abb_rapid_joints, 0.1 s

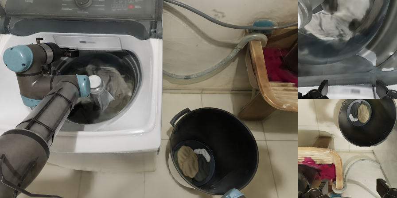R joints 44 -127 110 -94 -71 -42, 370 -363 1080, 47 -2 -88, 0 100 -2, 88. L joints 94 -66 106 -172 -98 9, 719 439 837, 68 -10 -73, 15 99 0, 88. Camera 158 79 1575, 41 0 -91, 2 -100 0
T_ROB_R: MoveAbsJ [44.2,-127.0,110.1,-94.4,-71.0,-42.3], vmax, fine, tool0;
T_ROB_R: g_MoveTo 87.5;
T_ROB_L: MoveAbsJ [93.7,-66.0,105.6,-171.9,-98.3,9.1], vmax, fine, tool0;
T_ROB_L: g_MoveTo 87.6;

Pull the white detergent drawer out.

T_ROB_L: MoveAbsJ [93.2,-66.2,106.4,-172.6,-98.0,8.7], vmax, fine, tool0;
